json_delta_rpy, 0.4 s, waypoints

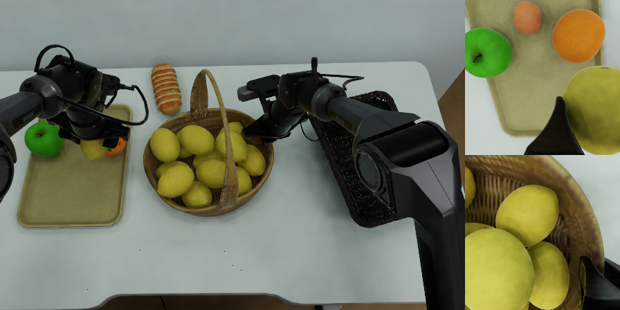R 455 -97 69, 11 14 -98, 37 -92 -9, 8. L 412 252 135, 11 13 -99, -16 -98 -15, 55. Camera -1 6 849, 47 -3 -88, -2 -100 2

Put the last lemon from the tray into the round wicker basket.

{"right": {"position": {"x": -7.8, "y": -5.3, "z": -4.9}, "rotation": {"roll": -0.9, "pitch": 1.9, "yaw": 0.1}, "grip": 0.02}, "left": {"position": {"x": -17.5, "y": -131.6, "z": 35.0}, "rotation": {"roll": -12.1, "pitch": 4.3, "yaw": 27.2}, "grip": 0.39}}
